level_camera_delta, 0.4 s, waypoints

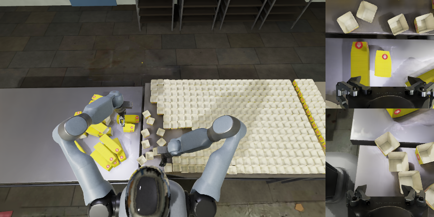R -29 1243 289, -34 94 -2, -6 0 100, 78. L -288 1157 558, -1 100 0, 3 0 -100, 103. Camera 1328, 0 87 50, 100 0 0

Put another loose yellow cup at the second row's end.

R449506540500498499499 L500500500500500500501
